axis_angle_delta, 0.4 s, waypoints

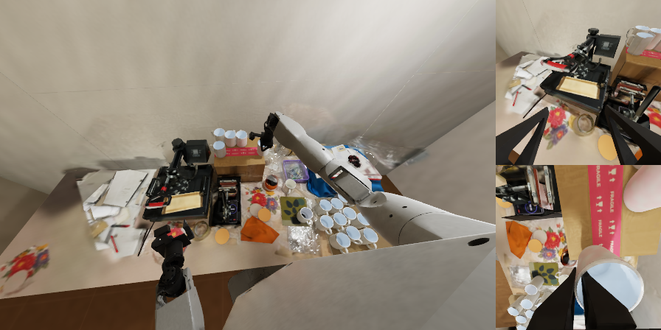R 671 -302 358, 8 20 -98, 88 -47 -2, 8. L 440 258 367, 92 3 -40, 3 -100 -2, 89. Base. Head -25 54. Camera 177 29 991, 54 -25 -80, -43 -90 -1

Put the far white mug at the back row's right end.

right position: 7.7 -0.6 -0.8; rotation: 0.20 -0.36 0.91 0.4; gripper: 0.0
left position: 0.0 0.0 0.0; rotation: -0.27 0.83 -0.49 0.1
base: 0.0 0.0 0.0
